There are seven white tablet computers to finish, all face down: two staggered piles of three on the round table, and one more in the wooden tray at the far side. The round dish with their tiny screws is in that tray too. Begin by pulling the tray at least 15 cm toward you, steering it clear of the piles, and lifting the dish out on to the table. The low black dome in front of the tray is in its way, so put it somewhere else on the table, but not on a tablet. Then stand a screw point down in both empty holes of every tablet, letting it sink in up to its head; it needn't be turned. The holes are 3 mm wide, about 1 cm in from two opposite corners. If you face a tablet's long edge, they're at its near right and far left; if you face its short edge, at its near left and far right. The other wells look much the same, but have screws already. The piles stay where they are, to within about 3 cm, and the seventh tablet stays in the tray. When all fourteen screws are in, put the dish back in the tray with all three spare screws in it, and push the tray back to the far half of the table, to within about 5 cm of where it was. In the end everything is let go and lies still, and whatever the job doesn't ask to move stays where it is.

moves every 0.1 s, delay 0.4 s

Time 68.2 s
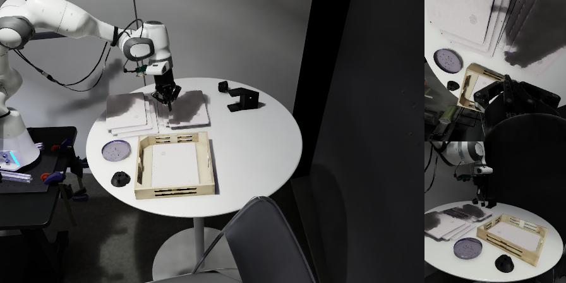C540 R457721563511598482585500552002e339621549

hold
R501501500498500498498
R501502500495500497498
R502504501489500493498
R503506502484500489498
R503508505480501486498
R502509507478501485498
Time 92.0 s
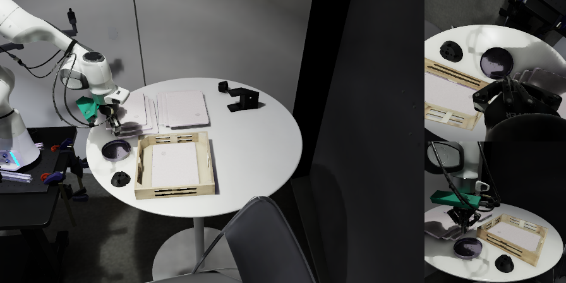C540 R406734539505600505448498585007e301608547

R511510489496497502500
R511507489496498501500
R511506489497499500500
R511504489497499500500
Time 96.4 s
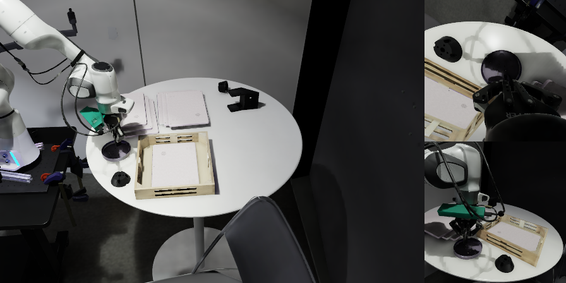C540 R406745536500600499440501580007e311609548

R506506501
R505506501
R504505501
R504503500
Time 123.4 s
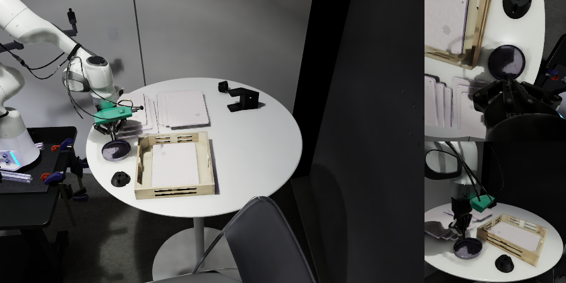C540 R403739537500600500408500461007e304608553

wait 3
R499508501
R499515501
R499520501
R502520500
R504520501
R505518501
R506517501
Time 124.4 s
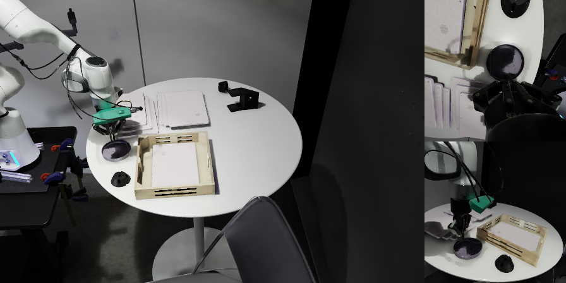C540 R401740537499600500408500461007e304608553

R506515501
R506512501
R506509500
R506507500
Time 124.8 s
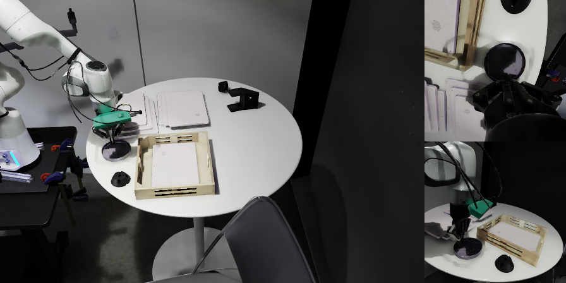C540 R401744537499600500408499461007e307609552

R506505500
R506505500
R506505500
R505505501
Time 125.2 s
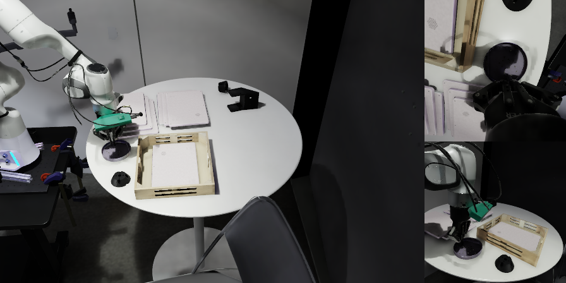C540 R401746537499600500408499460007e308609551

R504505501
R503503501
R503501501
R502500500
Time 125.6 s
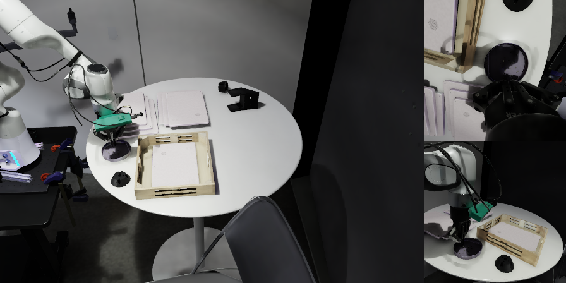C540 R401747537500600500408500461007e309609551

R502499500
hold
hold
R499501500
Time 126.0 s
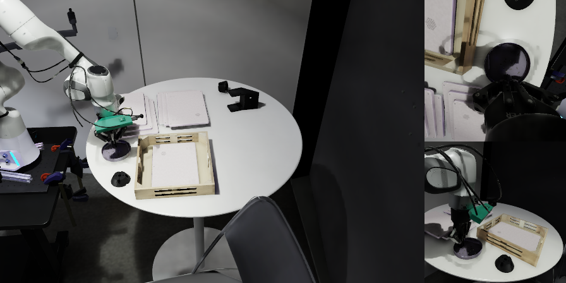C540 R402748537500600501408500461007e310609550

hold
R499502499
R499502499
hold
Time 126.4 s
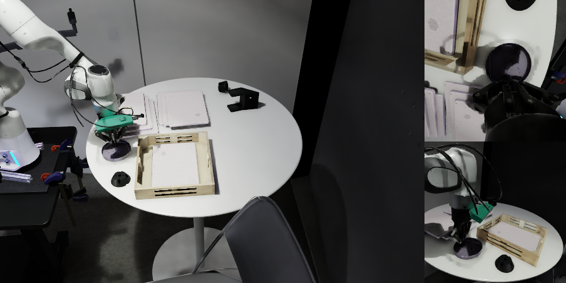C540 R402748537500600501408500461007e311609550

hold
hold
R500501499
hold
hold
R500502499
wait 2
R499501501
R499501501
R499501501
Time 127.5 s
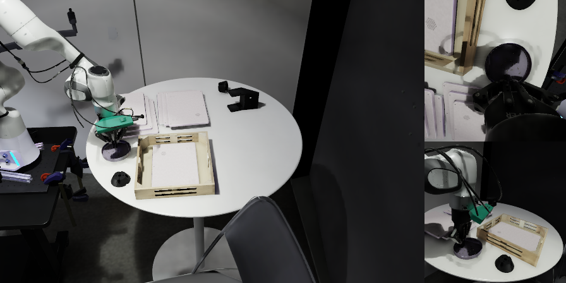C540 R402749537500600501408500461007e311609550

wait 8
R499501500500499500494
R499501500500499500494
R499501500500499500495
hold
hold
hold
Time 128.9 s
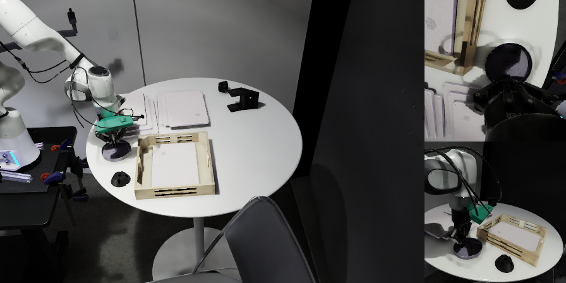C540 R402749537500600500408500461004e311609550

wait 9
R499499500
R499493500501500500498
R500487501501501500498
R506478507502503501498
R511469514504505501498
R520467525505507502498
R527469534506507502498
R527474536505506502498
R529479539506506502498
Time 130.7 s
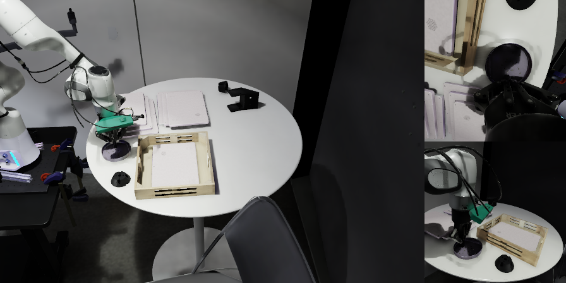C540 R403748537500600501408500462002e311609550

R531484541507506503498
R531487540507506504498
R534488541507506504498
R535487543507506504498
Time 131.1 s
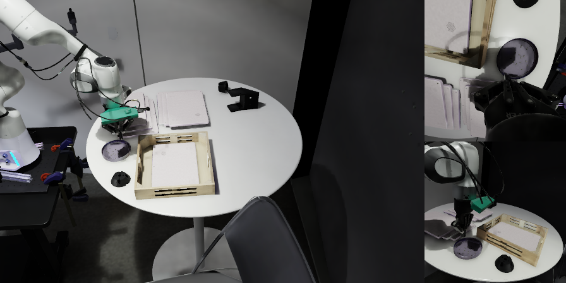C540 R409741544500600503405501468002e311609551

R534487541507506504498
R534486542507506504498
R535486543508506503498
R533486541507506503498
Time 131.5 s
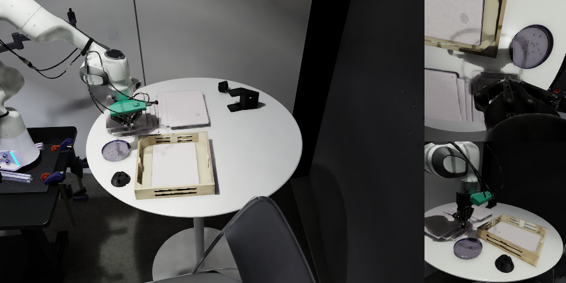C540 R417738554500600506404502473002e315610551

R534486542507506503498
R534486543507506504498
R533486541507505504498
R534486542507505504498
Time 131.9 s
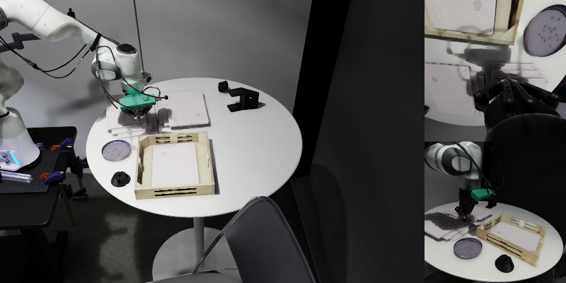C540 R426736564500600510402502479002e322613550

R534485542507505504498
R532486540507505504498
R533485542507505503498
R534485543506505503498
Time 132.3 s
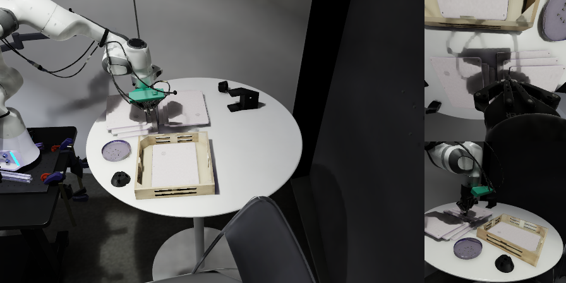C540 R435733574501599514401503486002e329615550

R532485541506505503498
R533485542506505503498
R534485542506505503498
R532486540506504503498
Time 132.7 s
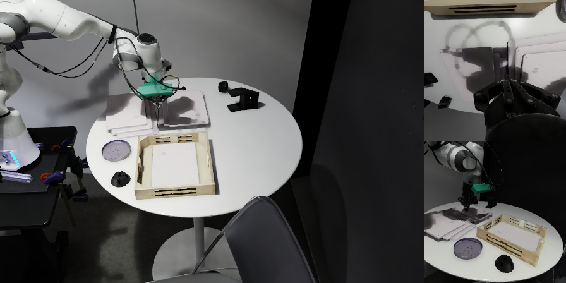C540 R444731584501598518400503492002e335619550

R533485540505504503498
R534485541505504503498
R532486539505504503498
R534486539504504503498
